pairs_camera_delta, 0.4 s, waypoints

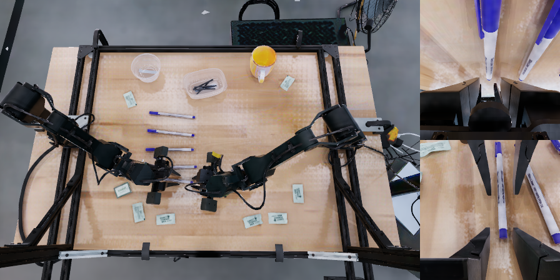R -49 138 952, -76 12 64, 12 -94 31, 20. L -110 129 954, 76 27 59, 10 -95 30, 23. Camera 972, -1 -31 -95

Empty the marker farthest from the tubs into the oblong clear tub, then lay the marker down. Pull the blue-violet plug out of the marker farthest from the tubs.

R: position x=-2 y=+2 z=+18 rotation rx=-0.1 ry=+0.1 rz=-0.2 grip=+1 | L: position x=+5 y=+7 z=+18 rotation rx=+0.2 ry=+0.1 rz=-0.1 grip=+1
